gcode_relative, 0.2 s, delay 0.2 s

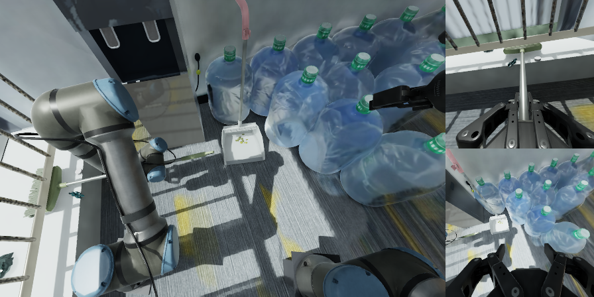R 381 -375 726, 49 1 -87, 2 -100 0, 88. L 368 565 191, -31 82 -48, 95 29 -12, 23. Camera 75 -31 1065, 47 7 -88, 7 -100 -5

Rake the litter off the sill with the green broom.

T2 G91 G1 X-6.5 Y40.3 Z1.4 A-1.1 B0.0 C2.0 S0.4
